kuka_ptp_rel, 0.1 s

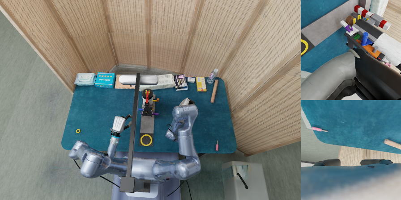R joints 111 -72 160 128 38 -88 -251, 402 -319 262, -2 -69 -72, 99 10 -12, 35, tips -11 100 122, -23 125 146, -29 85 92, -45 83 82, -60 78 70. L joints -24 -108 6 -94 93 106 36, 322 109 217, 51 -68 -52, 70 -2 71, 30, tips -2 93 115, 16 118 144, 19 65 66, 34 65 59, 50 71 53. Camera -83 -48 1322, 46 2 -89, 5 -100 0

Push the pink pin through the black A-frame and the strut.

R: PTP_REL {A1 0.36, A2 -0.22, A3 -1.16, A4 -0.17, A5 2.25, A6 1.20, A7 4.14}
R: GRIP(31.7)
L: GRIP(34.8)
